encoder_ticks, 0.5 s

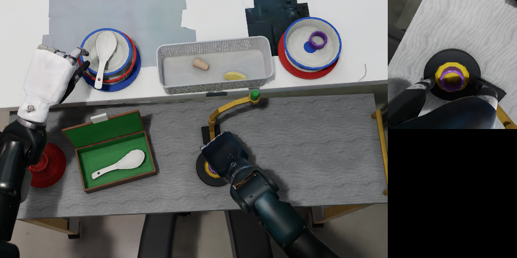R joints -25 -8 35 9 -81 1 41, 406 -42 -96, 0 -1 -100, 81 58 -1, 54, tips -3 82 171, -4 155 178, -13 98 123, -34 102 116, -48 104 110. L joints -40 35 -30 38 50 -20 38, 577 225 116, 59 -42 -69, 57 -40 72, 32, tips 3 119 133, 1 178 138, 10 127 91, 27 127 89, 49 130 87. Camera 172 20 1004, 28 -1 -96, -4 -100 0
1763,1952,2445,2145,1126,2058,2519,54,-3,82,171,-4,155,178,-13,98,123,-34,102,116,-48,104,110,1595,2451,1702,2477,2614,1818,2479,32,3,119,133,1,178,138,10,127,91,27,127,89,49,130,87

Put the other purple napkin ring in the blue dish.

1763,1953,2445,2148,1126,2056,2516,0,-3,88,169,-4,147,178,-13,98,123,-34,102,116,-48,104,110,1595,2451,1702,2477,2614,1818,2479,32,3,119,133,1,178,138,10,127,91,27,127,89,49,130,87
